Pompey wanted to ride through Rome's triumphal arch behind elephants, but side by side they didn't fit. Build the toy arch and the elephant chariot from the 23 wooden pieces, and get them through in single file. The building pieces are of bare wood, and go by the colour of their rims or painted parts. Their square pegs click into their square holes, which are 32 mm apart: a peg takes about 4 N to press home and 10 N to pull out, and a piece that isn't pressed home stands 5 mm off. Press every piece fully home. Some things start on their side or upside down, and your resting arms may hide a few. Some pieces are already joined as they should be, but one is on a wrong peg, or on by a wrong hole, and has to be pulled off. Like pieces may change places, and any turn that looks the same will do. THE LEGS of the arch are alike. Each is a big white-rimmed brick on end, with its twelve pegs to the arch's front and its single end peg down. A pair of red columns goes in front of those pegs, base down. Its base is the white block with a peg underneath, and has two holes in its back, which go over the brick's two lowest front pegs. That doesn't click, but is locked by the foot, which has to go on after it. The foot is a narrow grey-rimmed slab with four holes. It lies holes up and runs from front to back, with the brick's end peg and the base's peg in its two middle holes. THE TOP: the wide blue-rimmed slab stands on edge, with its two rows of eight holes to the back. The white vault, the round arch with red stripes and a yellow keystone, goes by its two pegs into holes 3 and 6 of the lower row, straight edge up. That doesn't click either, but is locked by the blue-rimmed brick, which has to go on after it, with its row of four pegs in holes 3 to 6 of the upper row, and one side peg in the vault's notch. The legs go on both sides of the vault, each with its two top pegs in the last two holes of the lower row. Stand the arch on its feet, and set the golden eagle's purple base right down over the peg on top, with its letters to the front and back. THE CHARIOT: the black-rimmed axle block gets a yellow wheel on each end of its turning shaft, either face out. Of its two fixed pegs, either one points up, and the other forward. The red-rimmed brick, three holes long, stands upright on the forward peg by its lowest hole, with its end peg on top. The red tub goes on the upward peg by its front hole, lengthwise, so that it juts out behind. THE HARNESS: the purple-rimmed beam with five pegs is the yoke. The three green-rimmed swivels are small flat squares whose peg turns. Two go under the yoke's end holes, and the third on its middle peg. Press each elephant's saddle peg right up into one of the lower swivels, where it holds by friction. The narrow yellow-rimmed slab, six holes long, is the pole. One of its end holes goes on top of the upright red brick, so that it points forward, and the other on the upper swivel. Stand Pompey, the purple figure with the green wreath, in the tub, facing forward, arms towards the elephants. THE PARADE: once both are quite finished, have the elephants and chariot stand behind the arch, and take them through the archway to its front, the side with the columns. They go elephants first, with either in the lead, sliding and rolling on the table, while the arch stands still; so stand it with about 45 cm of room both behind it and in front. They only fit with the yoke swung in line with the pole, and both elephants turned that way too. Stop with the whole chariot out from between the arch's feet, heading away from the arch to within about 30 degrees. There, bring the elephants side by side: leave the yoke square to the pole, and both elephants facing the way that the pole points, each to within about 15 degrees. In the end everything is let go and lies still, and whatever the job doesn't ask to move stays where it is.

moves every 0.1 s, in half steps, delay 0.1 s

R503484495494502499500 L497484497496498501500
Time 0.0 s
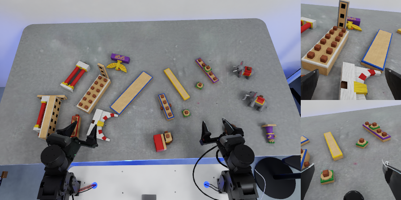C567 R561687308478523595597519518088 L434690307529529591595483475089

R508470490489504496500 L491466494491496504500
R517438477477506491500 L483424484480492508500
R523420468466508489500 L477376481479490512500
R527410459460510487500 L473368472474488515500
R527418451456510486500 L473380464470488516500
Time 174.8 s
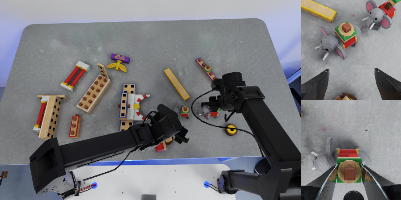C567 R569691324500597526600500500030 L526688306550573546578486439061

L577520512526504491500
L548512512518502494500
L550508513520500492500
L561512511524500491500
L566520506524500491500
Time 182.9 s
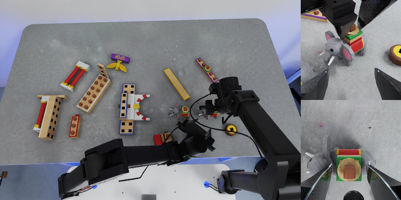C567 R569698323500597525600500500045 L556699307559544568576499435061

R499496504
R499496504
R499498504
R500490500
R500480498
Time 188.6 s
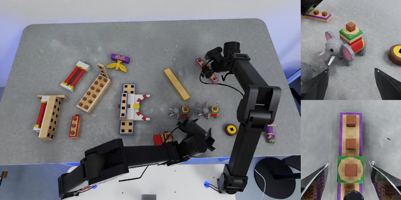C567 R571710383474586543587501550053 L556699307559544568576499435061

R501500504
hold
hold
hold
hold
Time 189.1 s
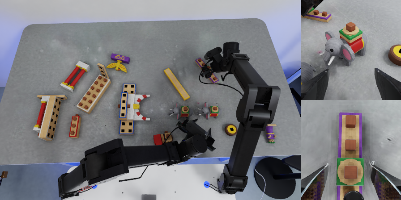C567 R571711384475586543587501550053 L556699307559544568576499435061

hold
hold
R500500500500500500460
R500500500500500500460
R500500500500500500461
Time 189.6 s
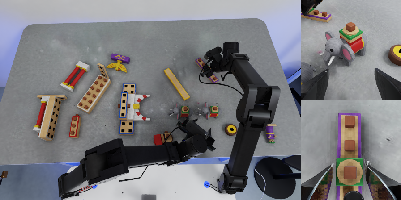C567 R571710384475587543587500549035 L556699307559544568576499435061

R500500500500500500471
R500500500500500500471
R500500500500500500471
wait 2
R500490500
R500478500
R493456484498492498490
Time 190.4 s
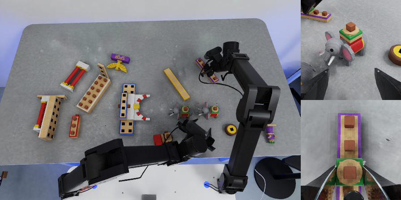C567 R571710384475587543587500549031 L556699307559544568576499435061

R486438468499482496490
R486440468499482496490
R481454457497474497490 L500496498496498501500
R474468439495466497490 L501494496491494502500
R475478446494470499490 L501494496493494503500
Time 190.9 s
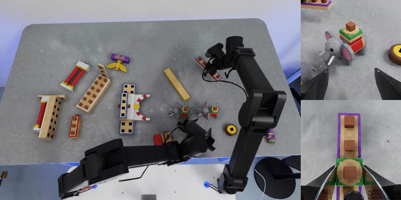C567 R569699378473588539580498559031 L556699307558545568576499435061

R473478443496468499490 L496484489489490504500
R471478433496464499490 L493474484482484506500
R476480442496468499490 L493472486485486505500
R474478441498466502490 L485466485484484507500
R474482431498464502490 L477466483484480509500
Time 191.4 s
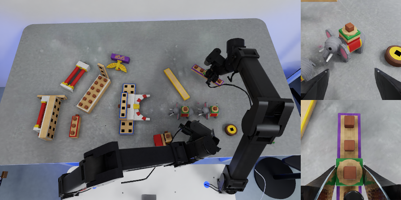C567 R564693365468590530564498577031 L556695304551554567581496442061

R476482438495468503490 L477468485486482507500
R475480437497468503490 L469462483488482508500
R472480429497464503490 L461456483488478510500
R475480435499468504490 L465456484490480508500
R475480435499468506490 L459450483492480509500
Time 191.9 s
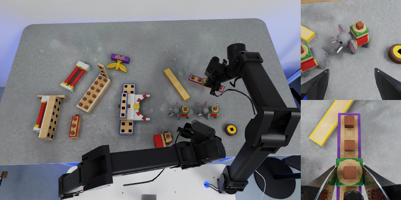C567 R560689351462590520544499590031 L551686300538563567589497454061

R474482429498466508490 L449448481492480510500
R476484431496468507490 L450452485494482509500
R475484433498468508490 L469470493497488505500
R477486434498470508490 L484490501500494502500
R477484434498472508490 L491496502
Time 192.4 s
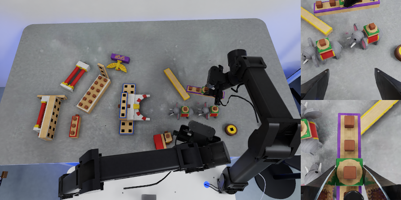C567 R556685338457590510522499598031 L544677296527568568593499463061

R482488451498480508490 L493498503
R484496460498484508490 L493498503
R485504464498486508490 L493496503
R485504464498486508490 L496496501
R488502471498488508490 L498496502
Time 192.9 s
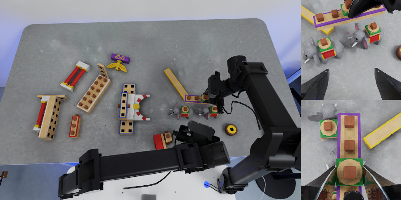C567 R554685330454589505509499600031 L543677296527568568593499464061

R489500473499490506490
R489500475499490506490
R489500475499490506490
R487502473496492507490
R489500477496494507490
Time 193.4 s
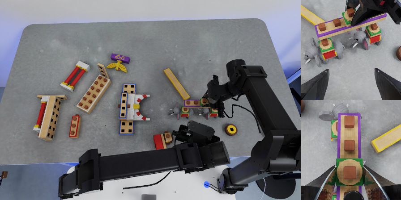C567 R553686326453588502502499600031 L543677296526568568593499464061

R491498484497496505490
R492496488497498505490
R492496488497498505490
R492496488497498505490
R492496488497498505490
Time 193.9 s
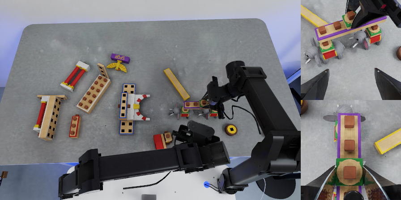C567 R552686325452588501500499600031 L543677296526568568593500464061

R494496491
R497498493
hold
hold
hold
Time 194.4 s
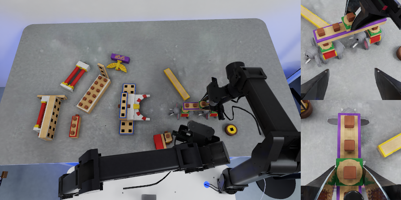C567 R551686323450587499499500600031 L543677296526568568593500464061

hold
R498506500499502494490
R498512502499502487490
R500512502499502487490
R503508503500502492490
R505506503
R505504503
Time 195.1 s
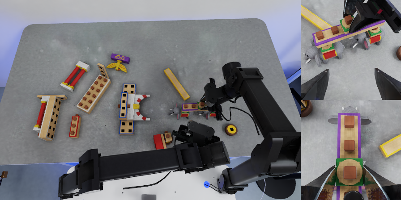C567 R550687323453588499499501600031 L543677296526568568593500464061

R505504503
R505504503
R503502503
hold
hold
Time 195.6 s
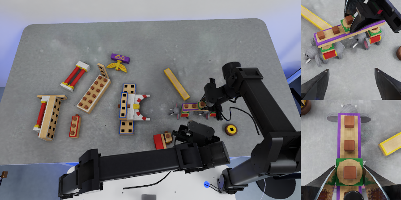C567 R551687323455589499499501600031 L543677296526568568593500464061

hold
R500502500
R498506502
R498508502
R500508500
R500508498
R500510500
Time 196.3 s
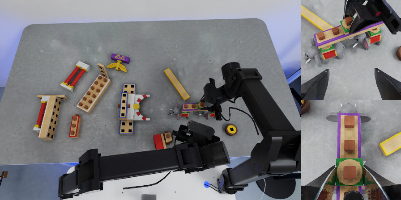C567 R551688323455589499500501600031 L543677296526568568593499464061

R500508500
hold
hold
hold
R502500500
R504502499500500498490
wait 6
R506502501500500502490
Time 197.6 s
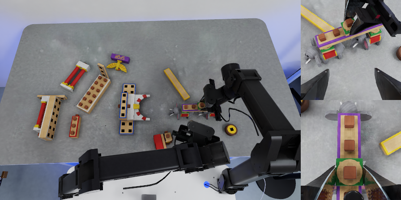C567 R551689323455589499500500600031 L543677296526568568593499464061

R508504500499500506490
R506506499498500510490
R502508498499500512490
R502508500498498508490
R500508500
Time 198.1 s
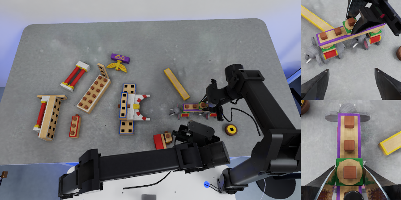C567 R552689324450587500500500600031 L543677296526568568593499464061

R500508500
R502506500
R502506500
R502506500
R502504500
R502504500
R502504500
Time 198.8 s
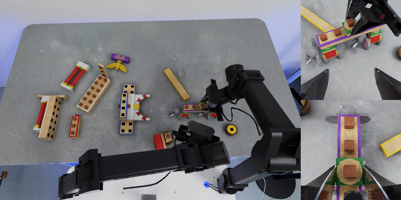C567 R551690323448586499499501600031 L543677296526568568593499464061

R504504501
hold
hold
R504506499
R504512499
R507516497499500496490
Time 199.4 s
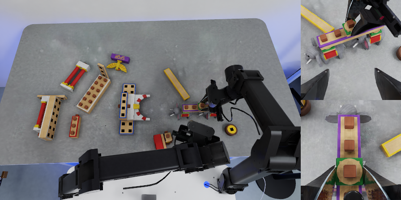C567 R551691323448585498499501600031 L543677296526568568593499464061

R507518497
R509516498497500493490
R509514498497500493490
R509514498497500493490
R509514498497500493490
R509514498497500493490
R507514497497500493490
R509514498497500493490
R509514498497500493490
R509514498497500493490
R509514498497500493490
R509514498497500493490
R509514498497500493490
R509514498497500493490
R506508499499500496490
R504502501500500498490
hold
R502504500
R502504500
R504504501
R504504501
R504504501
R502502500
hold
hold
R504502501
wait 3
R504508499499500496490
R507514497
R507514497
R507520497497500493490
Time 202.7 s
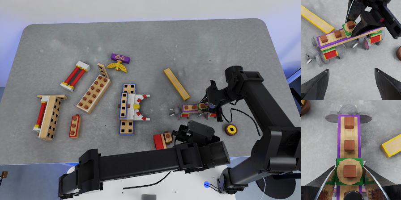C567 R551691323448585499499500600031 L543677296526568568593499464061

R509524498495500493490
R509524496496500491490
R511522496498500491490
R511520498498500491490
R511520498495500493490
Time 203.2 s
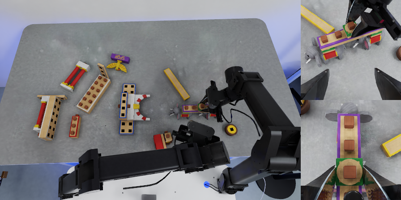C567 R552692323448585499499500600031 L543677296526568568593499464061

R509520498495500493490
R509520498497500493490
R509520498498500491490
R509520498498500491490
R509520498497500493490
R511520498497500493490
R509520498497500493490
R509520498497500493490
R509520498497500493490
R509520498495500493490
R504510499499500494490
R502500502501500496490
R503502503
R504504501
R504504501
R504504501
R502504500
R502504500
R502504500
R504504501
R504504501
R502504500
R502504500
R502504500
R504504501
R504504501500502498540
R502504500500500498540
R498500502500500502538
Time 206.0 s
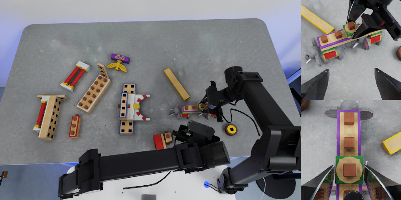C567 R553694323452588499499501600046 L543677296526568568593499464061

R484484499499500512517
R482484498499500512500
R488488499500500508500
R494492501
R496496501
